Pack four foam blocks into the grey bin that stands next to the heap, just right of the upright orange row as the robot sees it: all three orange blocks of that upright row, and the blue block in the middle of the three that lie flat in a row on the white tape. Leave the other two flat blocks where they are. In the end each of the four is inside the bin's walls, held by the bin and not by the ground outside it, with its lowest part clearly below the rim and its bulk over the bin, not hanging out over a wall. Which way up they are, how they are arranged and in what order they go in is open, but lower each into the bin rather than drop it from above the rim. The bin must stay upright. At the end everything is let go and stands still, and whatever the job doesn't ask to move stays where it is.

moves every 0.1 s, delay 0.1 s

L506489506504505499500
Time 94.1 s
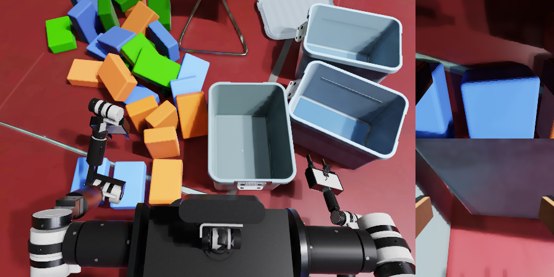C566 R620802362499536593593535488074e622786207 L394803386502600501600498497074e382781321

L512478511508510497500
L516470512511513496500
L519465513513516495500
L527473516514518494500
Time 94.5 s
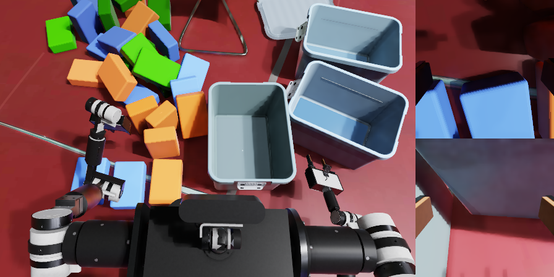C566 R620802362499536593593535488074e622786207 L401791390510598516597494476074e382780322

L533482519515519494500
L540493520515519495500
L544502520515518495500e512511488
L542505518514517495500e512512486
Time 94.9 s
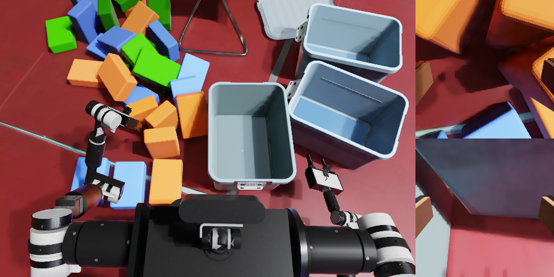C566 R620802362499536593593535488074e622786207 L418787400526591533585495447074e382781321

L538505515512516495500
L531504512510513496500
L524504509508510497500
L512502504504506499500
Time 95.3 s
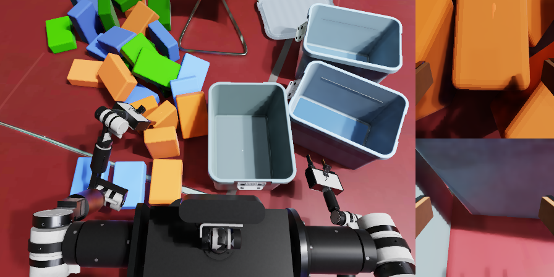C566 R620802362499536593593535488074e622786207 L432788405540582541572500431074e385784317

L502501500
hold
hold
L501504503500499499500
L502509506500498499500
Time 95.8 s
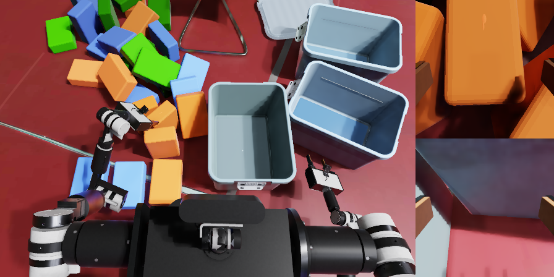C566 R620802362499536593593535488074e622786207 L433789406540582541572500430074e385785316

L503512505
L505512505
L505511505
L505510505
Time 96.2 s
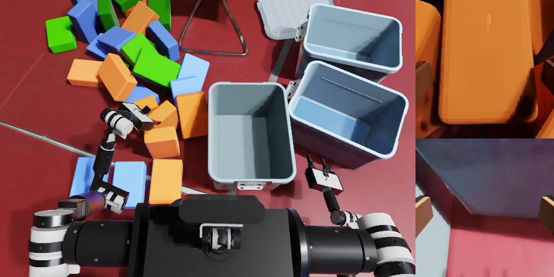C566 R620802362499536593593535488074e622786207 L435794408540582542572500431074e386786314

L507514507
L508517508
L508517507
L507515507
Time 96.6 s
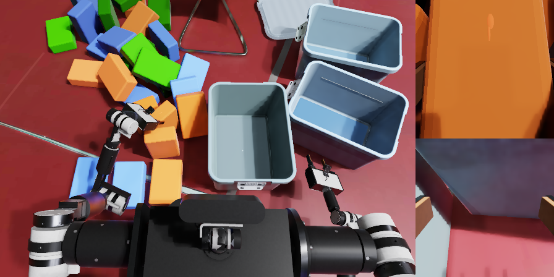C566 R620802362499536593593535488074e622786207 L438801412540582542572500431074e387787314

L504509504500500501462
L501503501500500501462
L500500500500500500471
L500500500500500500471e505501499
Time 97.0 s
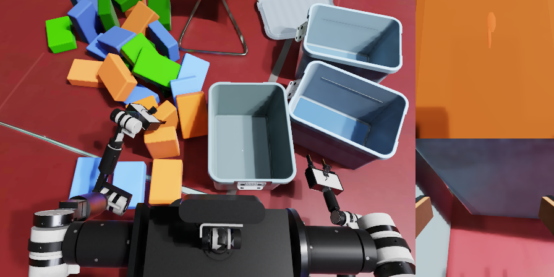C566 R620802362499536593593535488074e622786207 L439803413539582542572500431066e389787314

L500500500500500500471e505501500
hold
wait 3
L500484500
L500469500
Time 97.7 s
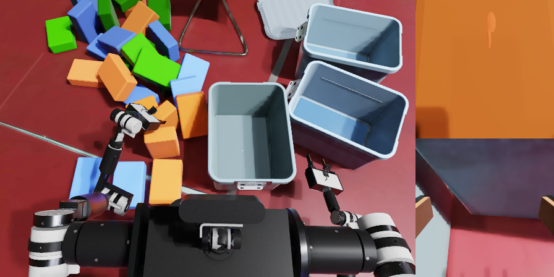C566 R620802362499536593593535488074e622786207 L439801412539582541572500431066e390785316

L500453502
L500444502
L501438502
L501436502
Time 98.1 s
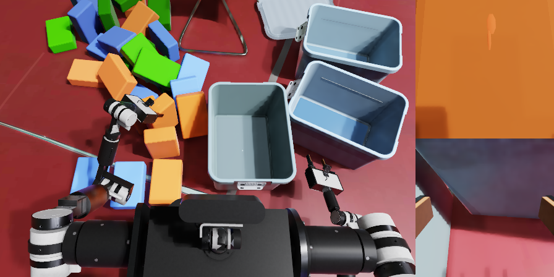C566 R620802362499536593593535488074e622786207 L439778412539582541572500431066e392777327

L500437502
L501436502
L505436502501504499490
L509437502501509499490
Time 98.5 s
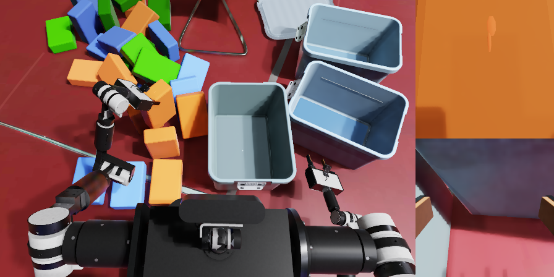C566 R620802362499536593593535488074e622786207 L440752412541582540571500429066e396762342

L522442504500511500490
L533448505500512500490
L545461505501512500490
L554472506501511500490
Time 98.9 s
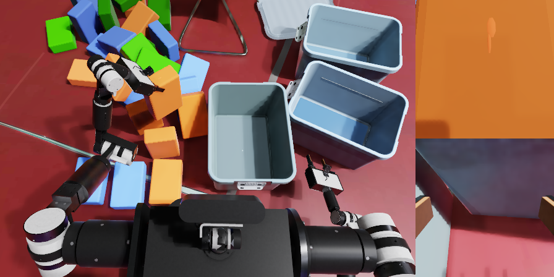C566 R620802362499536593593535488074e622786207 L453731414547582532557500418066e403744353

L559483505500510500490
L561491505500509500490e516476508
L561496505500509500490e512477507
L559499506500509500490
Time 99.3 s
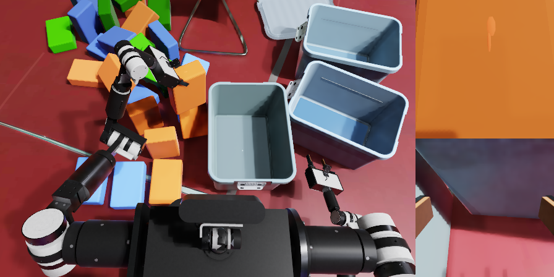C566 R620802362499536593593535488074e622786207 L480726416552582525545499411066e413732357

L560499505501509500490
L562499505501509500490
L560499505500509501490e520464504
L561499505500509501490e520457504
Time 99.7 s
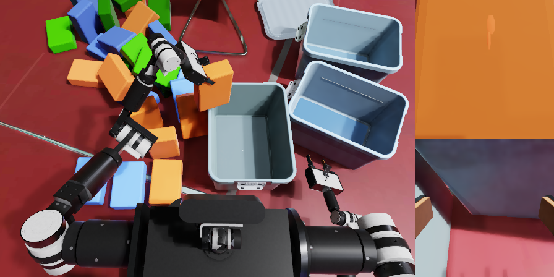C566 R620802362499536593593535488074e622786207 L507726418555582518532500405066e424721357

L551512505500508501490
L548523504500508500490
L531538502500505500490
L516550500e499519498
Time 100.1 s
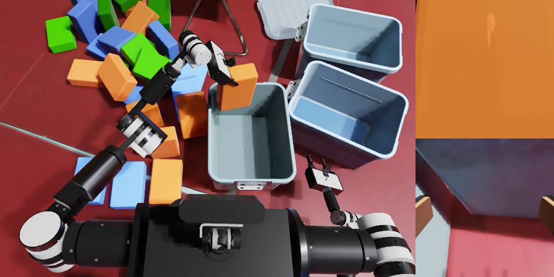C566 R620802362499536593593535488074e622786207 L527736420556582513522500402066e432714356

L507556500e490527499
L500557499
L500557499
L500557499
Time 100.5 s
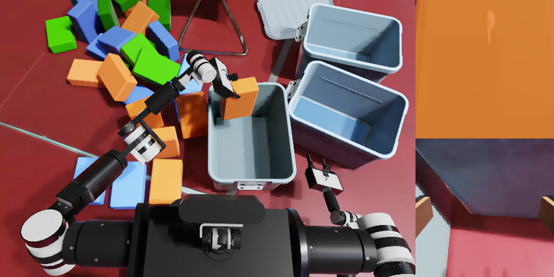C566 R620802362499536593593535488074e622786207 L529760420556582513522500402066e430725355

L500556499e490523496
L500557498e490519497
L498555499
L499553499
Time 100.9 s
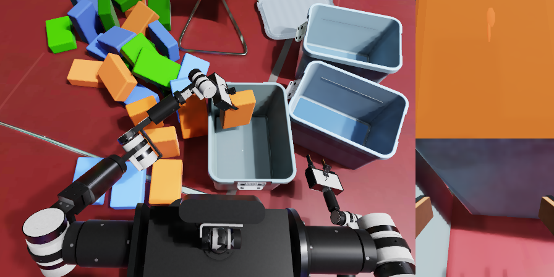C566 R620802362499536593593535488074e622786207 L529784420556582513522500402066e427735352

L500541499
L500532498e499504499
L500522499e497500501
L498517500
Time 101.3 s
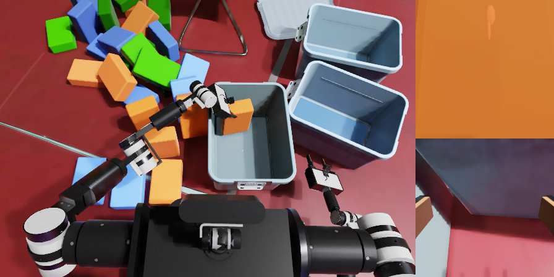C566 R620802362499536593593535488074e622786207 L528799420556582513522500402066e427740350

L500508500500500500514
L501503500500500500508
hold
hold
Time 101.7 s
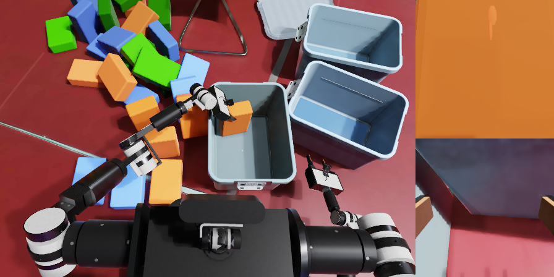C566 R620802362499536593593535488074e622786207 L529801420556582512522500402075e427740350

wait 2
L497487499
L494474498
L493470499
L492469499
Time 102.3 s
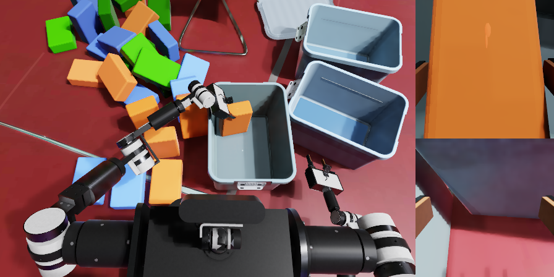C566 R620802362499536593593535488074e622786207 L527793419556582512521500402074e423739352

L490465499
L489463499500498500500
L473464500500497500500
L458466499500497500500
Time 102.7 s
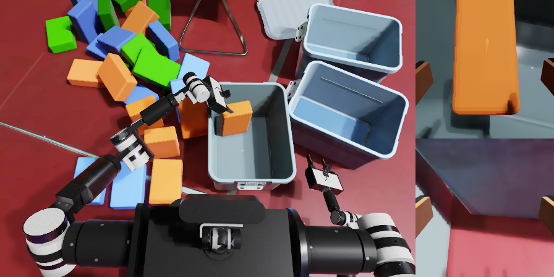C566 R620802362499536593593535488074e622786207 L519777418556582513523500403074e415738355

L448480500500496500500
L443493501500496500500
L442500500500497500500
L440502501500496500500
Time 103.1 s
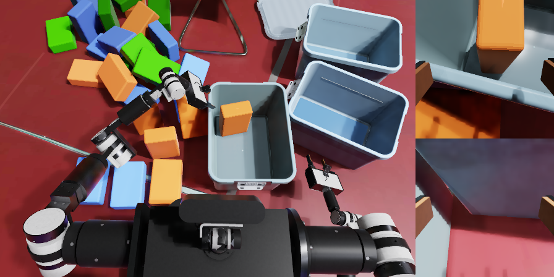C566 R620802362499536593593535488074e622786207 L495772419555582516528500404074e395742355

L440505500500496500500
L440507500500497500500
L440509500500497500500
L441511499500497500500e461517481
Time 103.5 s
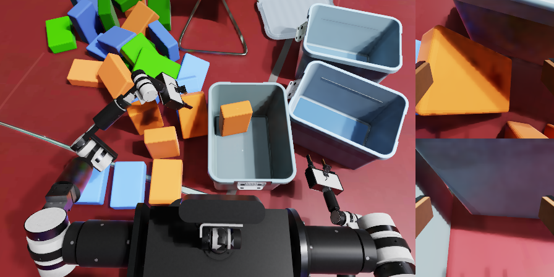C566 R620802362499536593593535488074e622786207 L466775419554582519533500406074e373748349

L441514499500497500500e464516479
L442514500500496500500
L442514500499496500500
L443514499499497500500
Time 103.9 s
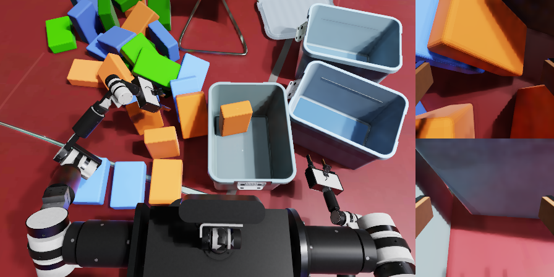C566 R620802362499536593593535488074e622786207 L444780419553582521538500407074e358752341

L442514499500497500500
L441514499500497500500
L445513499500497500500e476507477
L448512500500497500500e480506479
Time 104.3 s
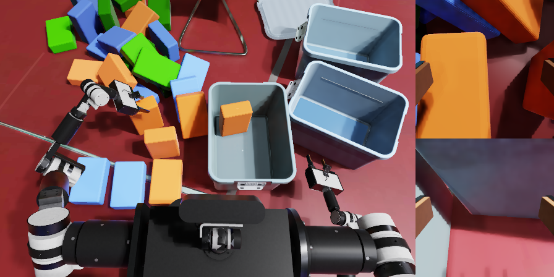C566 R620802362499536593593535488074e622786207 L419785420552582524541500409074e344754332

L459511499500497500500
L467508499
L483504500
L497501500
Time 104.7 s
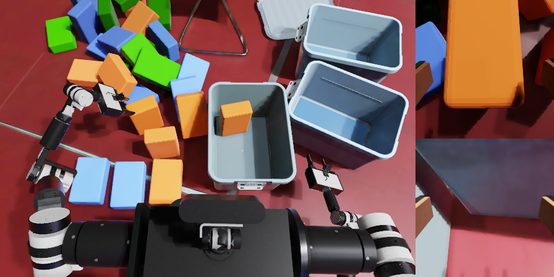C566 R620802362499536593593535488074e622786207 L405788420552582525544500410074e339755327

hold
hold
L503505501
L506511503499501500500
L507512503
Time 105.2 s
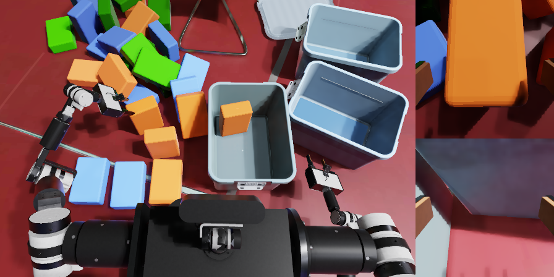C566 R620802362499536593593535488074e622786207 L407791420552582524543500410074e339755327

L507510503
L507511503
L507511503
L509514504
